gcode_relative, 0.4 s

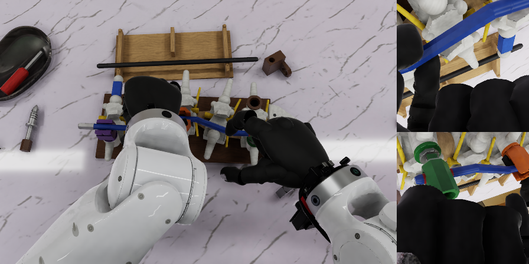R 323 -48 155, 3 85 -53, -98 12 14, 50, tips -31 -107 212, -18 -171 208, -24 -125 103, -9 -127 94, 10 -120 89. L 403 69 97, 4 -15 -99, 95 31 -1, 7, tips 5 153 189, 5 157 181, -15 136 94, 0 135 82, 16 127 79. Camera 151 -2 700, 35 2 -93, 0 -100 -2

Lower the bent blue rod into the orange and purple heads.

T1 G91 G1 X0.0 Y0.0 Z0.0 A0.0 B0.0 C0.0 S52.7
T2 G91 G1 X-0.2 Y0.2 Z0.0 A0.0 B0.0 C0.0 S24.0
